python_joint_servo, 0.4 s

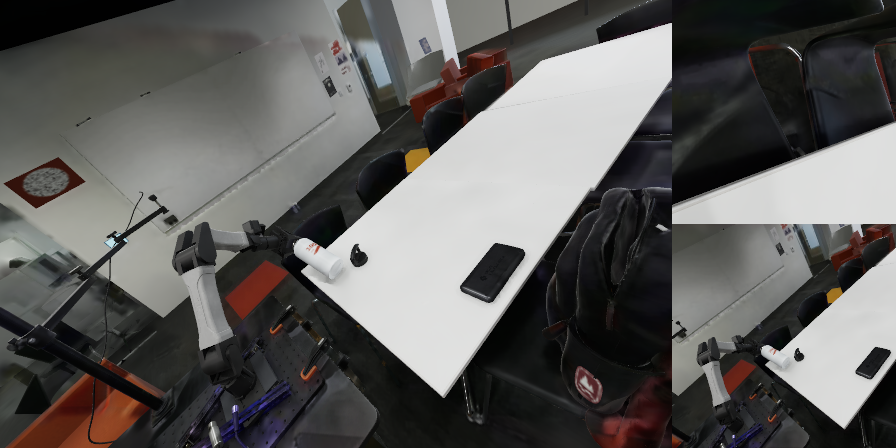R joints 52 130 89 -1 24 -41, 417 374 132, 73 28 -62, 68 -25 69, 58. Camera 190 -600 618, 37 81 -45, 68 -57 -47
arm.servo_j([0.902, 2.276, 1.551, -0.019, 0.415, -0.719])
arm.gripper.move(0.058)

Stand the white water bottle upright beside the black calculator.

arm.servo_j([0.847, 2.092, 1.380, 0.139, 0.279, -0.633])
arm.gripper.move(0.018)
